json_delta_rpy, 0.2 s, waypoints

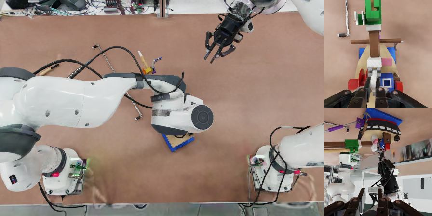R 371 -178 373, -73 56 -40, -60 -80 -2, 22. L 154 -47 200, 24 14 -96, 45 -89 -2, 9. Camera -85 18 1042, 34 0 -94, -1 -100 -1

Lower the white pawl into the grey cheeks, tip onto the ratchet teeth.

{"right": {"position": {"x": 0.0, "y": -0.1, "z": 0.1}, "rotation": {"roll": 0.1, "pitch": 0.0, "yaw": 0.0}, "grip": 0.25}, "left": {"position": {"x": 0.7, "y": 0.3, "z": 0.9}, "rotation": {"roll": 1.1, "pitch": -1.6, "yaw": 1.5}, "grip": 0.00}}
